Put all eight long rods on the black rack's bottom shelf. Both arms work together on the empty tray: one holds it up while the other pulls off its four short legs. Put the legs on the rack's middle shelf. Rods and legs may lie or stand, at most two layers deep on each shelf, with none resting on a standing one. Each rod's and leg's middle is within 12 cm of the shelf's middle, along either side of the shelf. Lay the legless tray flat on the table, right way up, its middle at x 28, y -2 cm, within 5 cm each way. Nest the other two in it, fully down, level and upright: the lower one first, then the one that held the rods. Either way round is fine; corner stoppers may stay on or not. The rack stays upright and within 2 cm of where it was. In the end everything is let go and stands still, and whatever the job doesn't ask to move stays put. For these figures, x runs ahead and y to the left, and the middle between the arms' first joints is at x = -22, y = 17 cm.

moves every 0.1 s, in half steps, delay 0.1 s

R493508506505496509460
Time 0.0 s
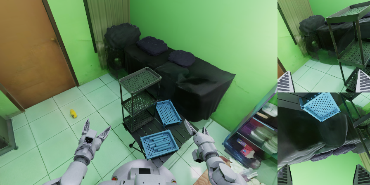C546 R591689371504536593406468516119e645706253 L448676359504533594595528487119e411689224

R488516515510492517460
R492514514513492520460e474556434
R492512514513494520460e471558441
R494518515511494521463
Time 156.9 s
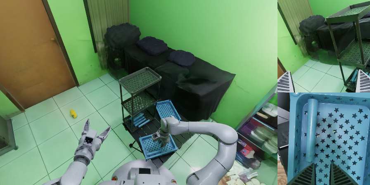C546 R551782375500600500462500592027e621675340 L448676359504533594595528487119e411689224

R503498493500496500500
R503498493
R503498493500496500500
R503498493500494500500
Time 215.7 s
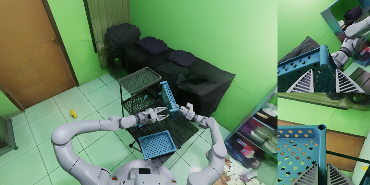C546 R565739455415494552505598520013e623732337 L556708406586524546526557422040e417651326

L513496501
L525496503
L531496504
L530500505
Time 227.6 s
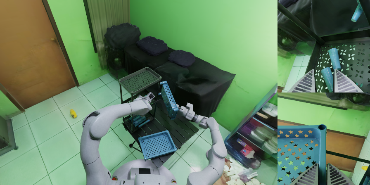C546 R565739455415494552505598520013e623732337 L510721451497560580569559458034e464632325

L496498505
L496498505
L496498505
L496498505
L497500503
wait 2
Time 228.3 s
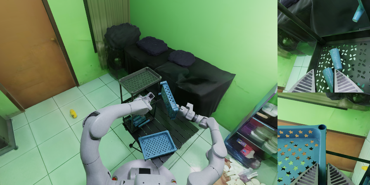C546 R565739455415494552505598520013e624732336 L509721451497560580569559458034e464632325

hold
R504502489 L500500489500500500507
R509504478 L501498477500500500507
R515508474 L504494469
R517510474500500500490 L506494468
R517510474e514500482 L506496468
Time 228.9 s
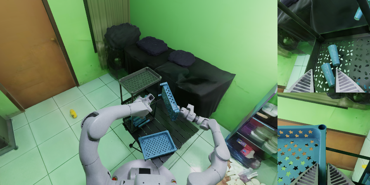C546 R567739451415494552505598520013e627733332 L509721447496560580568560458040e463631323

R515508474501498498490 L506496468
R515510474 L506494468
R513508473498498499490 L504494467e488494487
R514510471 L504496467e488494487
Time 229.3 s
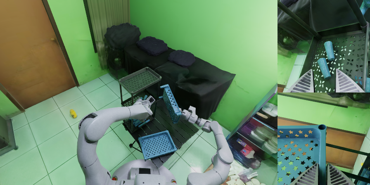C546 R569741445414494551505598520013e631733327 L509720441497559580568560458040e461629320

R514506471 L504498467
R514506471499498502490 L506496468
R514506475 L505494470
R512510475 L504496469
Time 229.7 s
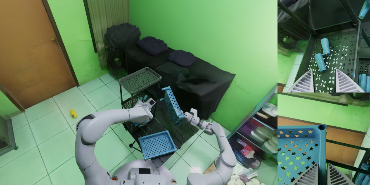C546 R571741440414494550504598520013e634733323 L510720436497560580568560458040e460628317

R511510472500498500490 L504496469
R515506474 L504496467e508488469
R515508474 L504494467e512486464
R515508474501498498490 L506494468
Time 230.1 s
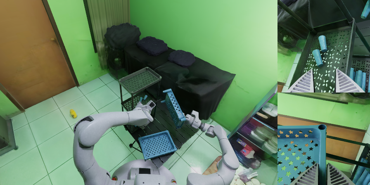C546 R574743434413493549503598519013e636732319 L510719429497560580569560459040e459626312

R515508474 L504496467
R513508473 L504498467
R511510472 L504496469
R513508473500498500490 L506498468e509490467
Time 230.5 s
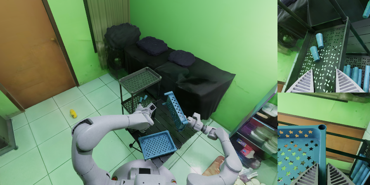C546 R576744429412494548504598520013e638732315 L510719424497560580568560458040e459624308

R513506473e505506483 L508498469e511490466
R513510473 L510500469501502498500
R509522467 L515506472501506496500
R507516466498498499490 L520508476501508496500
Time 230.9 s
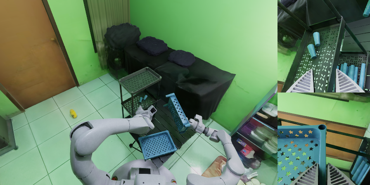C546 R578745423412493547503598520013e640732311 L512720418499559580568559457040e460623303

R509508471 L521508480501508496500e498496482
R507510472500498500490 L525510486504510495500e501498487
R504512469 L526512493504512495500
R504512469 L528516494502512494500
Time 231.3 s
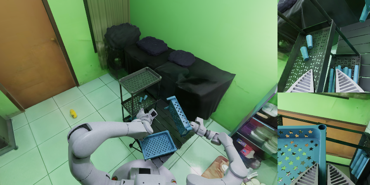C546 R579745418411493545502598520013e642731306 L516721415506557582567559454040e458623301

R504512469498498499490e505502476 L528518494502512494500
R503512471e504506480 L526520493502512494500
R499522465 L526520495502512494500
R495522464496498500490 L527520496502512494500
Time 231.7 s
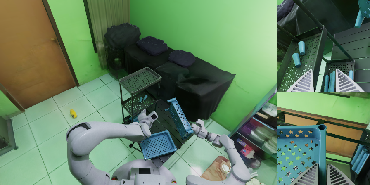C546 R579747412411493544502598519013e643730302 L521724415514555582565558450040e456623304

R497508471 L527522496502512494500
R497508471500498500490 L527522496503512493500
R497510469 L527522496503512493500
R497514471 L526520495502512494500e500506517
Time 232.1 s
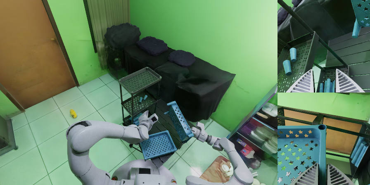C546 R578747406410492543501598520013e645728297 L526728414523552582562557446040e455625308

R497512471500498500490 L525520497502514494500e497506518
R497528464 L527520496502516494500
R493530463 L528522494503514493500
R493540458492498499490 L528520494503514493500
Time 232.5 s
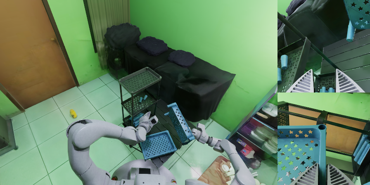C546 R578744403410491542501597523013e645729293 L530731414532549581559557443040e454626312

R493544458489498500490 L525520497503514493500
R496532473492498499490 L525520497503516493500
R496528483494498500490 L527522496503516493500
R498510495e493524497 L527522496503516493500
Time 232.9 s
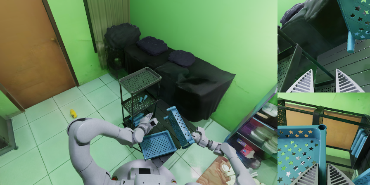C546 R577749397409492542501598520013e645731289 L536735414544544578554556438040e452630320

R499504497e492530499 L525522497503516493500
R500514496 L524520499503516493500
R500514496 L525518501504516491500
R501506498 L525518501504516491500
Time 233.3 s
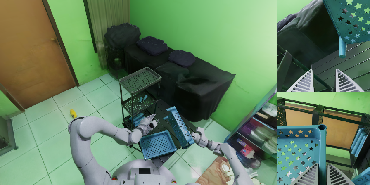C546 R577749397409492542500598520013e644734289 L540738414554540574550556434040e451634327

R501504498e490532498 L515514500500510494500
R501504498e486540499 L513512501501510496500e479524526
R500512496 L517510500504512495500e475530531
R500512496 L514518503502512494500
